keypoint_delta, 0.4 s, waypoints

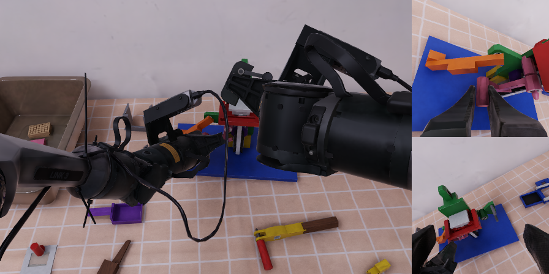R 97 321 368, 12 60 79, 89 28 -35, 100. L -18 479 434, 42 53 74, 84 -53 -9, 14. Camera 543, -2 73 68, 100 3 0

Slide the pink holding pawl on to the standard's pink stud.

R500500500496499502504502498 L500500502510494498490506500
